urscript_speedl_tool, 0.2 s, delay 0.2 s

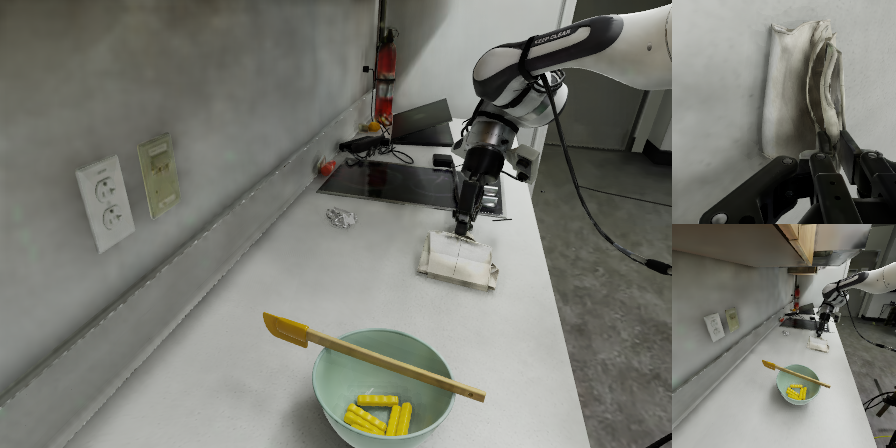R 255 405 756, -32 76 -57, -38 -65 -66, 9. Camera 483, 1 46 89, 100 -2 0

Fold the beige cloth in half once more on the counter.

speedl(in_tool([0.000, -0.002, 0.001, 0.00, 0.00, 0.00]), a=5)
rq_move(255)
